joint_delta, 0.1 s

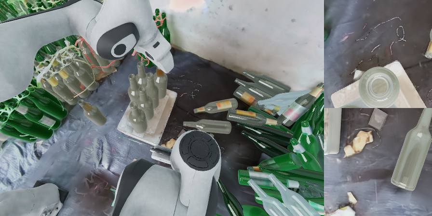R joints 0 -39 1 -159 -1 120 45, 327 -278 325, 0 -2 -100, 1 -100 2, 78. L joints -17 25 -15 -79 7 117 41, 643 -73 419, 21 -11 -97, -48 -88 0, 51. Camera 269 -223 866, 39 12 -91, 30 -95 0

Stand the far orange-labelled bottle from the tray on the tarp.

L491545504530511515494501
